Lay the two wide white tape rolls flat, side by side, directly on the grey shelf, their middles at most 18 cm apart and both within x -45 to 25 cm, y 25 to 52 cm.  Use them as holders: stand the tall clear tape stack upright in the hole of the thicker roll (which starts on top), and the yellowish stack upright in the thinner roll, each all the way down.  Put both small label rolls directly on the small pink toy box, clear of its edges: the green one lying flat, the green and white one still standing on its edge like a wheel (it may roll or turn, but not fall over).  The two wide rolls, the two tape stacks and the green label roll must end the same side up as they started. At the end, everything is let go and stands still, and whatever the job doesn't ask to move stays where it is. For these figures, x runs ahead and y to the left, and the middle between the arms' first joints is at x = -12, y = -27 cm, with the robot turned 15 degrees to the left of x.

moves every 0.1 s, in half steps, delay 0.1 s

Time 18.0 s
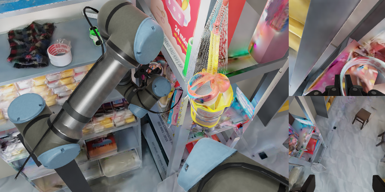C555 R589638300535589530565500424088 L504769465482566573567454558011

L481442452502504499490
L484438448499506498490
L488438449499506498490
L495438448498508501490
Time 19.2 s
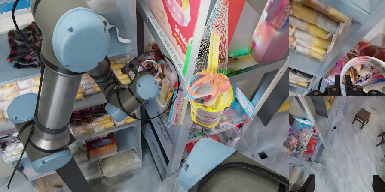C555 R589638300535589530565500424088 L496729436492567574579459546011

L421402469506508515490
L411408486508504516490
L406414496508504514490
L403424517508500516490
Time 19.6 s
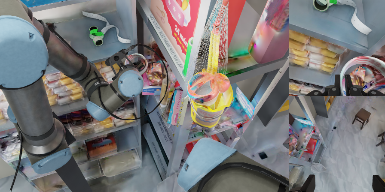C555 R589638300535589530565500424088 L481712431489563577584465541011

L399430527508500516490
L395440544509498518490
L396444552508500516490
L409458553506500515490
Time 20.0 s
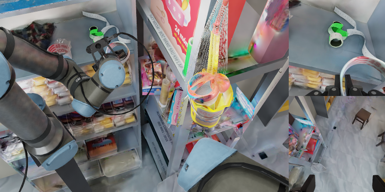C555 R589638300535589530565500424088 L463699437483557580588472539010

L420466549505500513490
L455484528503500507490
L479492513
hold
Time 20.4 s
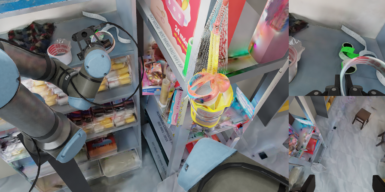C555 R589638300535589530565500424088 L451694444479554582589477538010

hold
hold
hold
L472498517500500504490
L446492536498502507490
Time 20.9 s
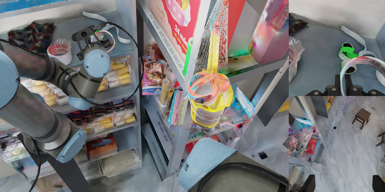C555 R589638300535589530565500424088 L450694444479554582590477538010

L414486560498502512490
L402484569499504513490
L400488569498504516490
L408490562495504515490
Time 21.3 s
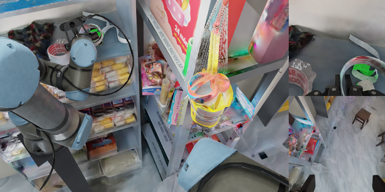C555 R589638300535589530565500424088 L436692455476553581592484537010

L419496556492504514490
L421502557492504514490
L429514560491504514490
L436522562487504516490
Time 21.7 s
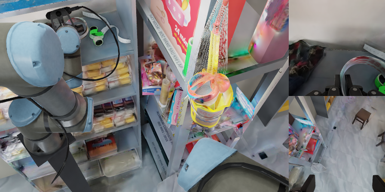C555 R589638300535589530565500424088 L420692465474554580594494535010

L451538560484504515490
L459546559486504514490
L475548544491502510490
L484540530496500506490
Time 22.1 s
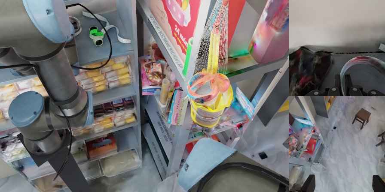C555 R589638300535589530565500424088 L412699476471559575594506533010

L494522513
L500510506
hold
L500500500
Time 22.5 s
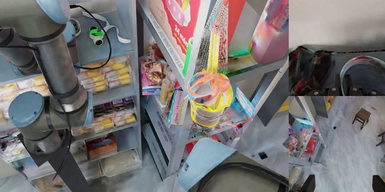C555 R589638300535589530565500424088 L410702478469559575594508533011

L500500500498500501520
L500500500498500501520
L500500500500500500520
L501498502502500499509
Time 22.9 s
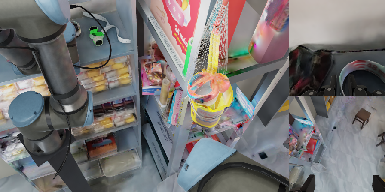C555 R589638300535589530565500424088 L410703478469560574594508533026

hold
hold
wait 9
L509486496
L516472492
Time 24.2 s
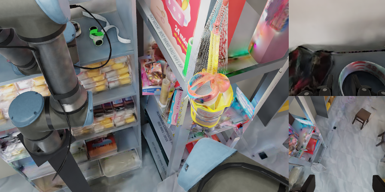C555 R589638300535589530565500424088 L410702478469559574594508533030

L536460483503504501500
L549460476503508501500
L573468467505512502500
L585476458505512502500
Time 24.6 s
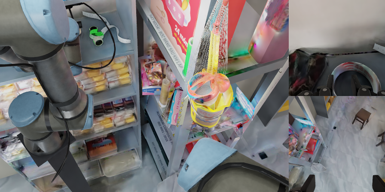C555 R589638300535589530565500424088 L417696475471558576595508530030

L601488452508514503540
L604492448507516502540
L609504444507518502540
L608512442504518500528
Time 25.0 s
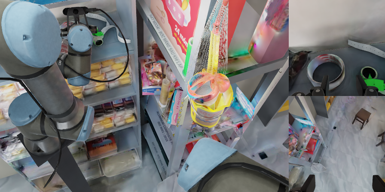C555 R589638300535589530565500424088 L435693467478554581597508521052

L610524440504518500515
L609530438504518499500
L607536439504518499500
L605540439504518499500
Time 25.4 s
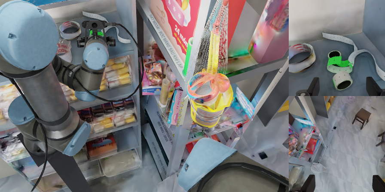C555 R589638300535589530565500424088 L455697456487552585599507510073

L605546446503518497500
L604552448503518497500
L599560457503518497500
L594564461503518497500
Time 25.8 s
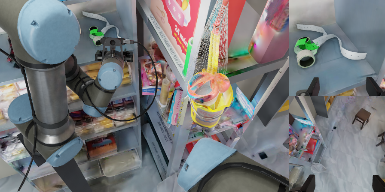C555 R589638300535589530565500424088 L474705446498550587600505499073

L592574470503518497500
L593578474503520497500
L590588484503520497500
L589590486502520495500
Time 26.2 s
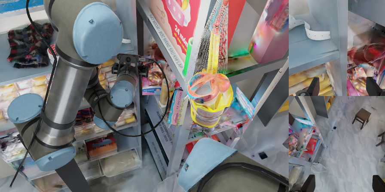C555 R589638300535589530565500424088 L491719441510548587599503487073

L586596494502518495500
L584596495503518497500
L578598502505516496500
L574598503505516496500
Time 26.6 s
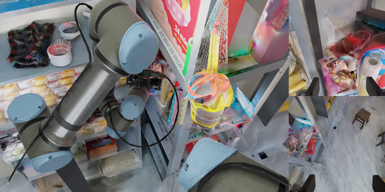C555 R589638300535589530565500424088 L507736440521545587597500476073

L559588507505512496500
L547574505506508498500
L525540503
L511518500
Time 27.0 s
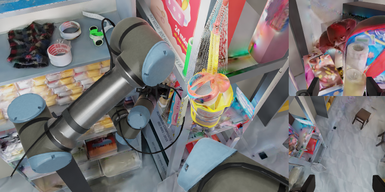C555 R589638300535589530565500424088 L517750441528542586595499469073

hold
hold
L520518501498508501500
L540538504497514499500
L548558513499516498500
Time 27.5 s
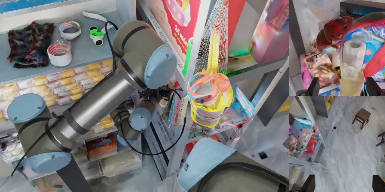C555 R589638300535589530565500424088 L520753441531542586594499467073

L540564521503512497500
L521562520507504497500
L506556515512496497500
L498546518513492499500
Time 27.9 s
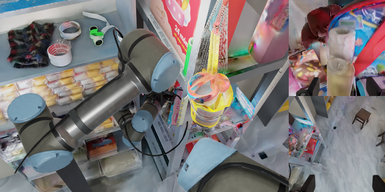C555 R589638300535589530565500424088 L527764444537539585592498461073

L502540523511492500500
L509530533504496500500
L512526541503496501500
L507514529501500502460
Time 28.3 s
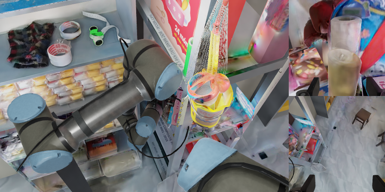C555 R589638300535589530565500424088 L527771448533534588594499465073

L503508512501500502460
L498502501500500500460
L498502501500500500460
L500502500500500500460
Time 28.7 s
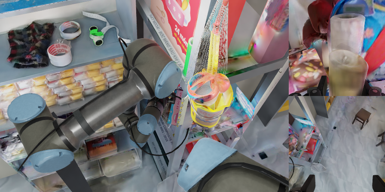C555 R589638300535589530565500424088 L528772451533534588594500465052

L500502500500500500460
L498502501500500500460
hold
hold
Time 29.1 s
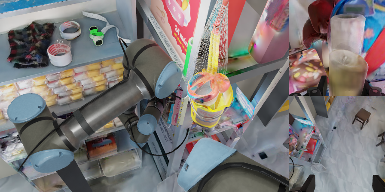C555 R589638300535589530565500424088 L528772451533533588594500465052

hold
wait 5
L491486495
L486472491501498502490
L471450488501496502490
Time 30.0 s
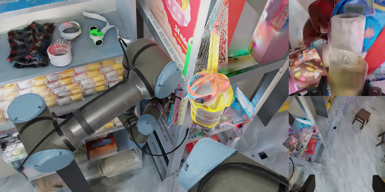C555 R589638300535589530565500424088 L527771451533534588594500465052

L464438491502494499490
L453432489502494499490
L449432490502492499490
L445426487504490499490
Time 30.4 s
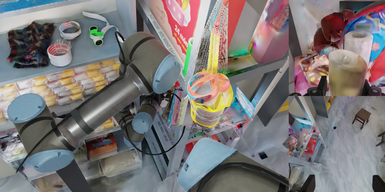C555 R589638300535589530565500424088 L520761448530533589595501468052

L445420485504490499490
L441406480504488499490
L438398475504488499490
L436390474505486496490
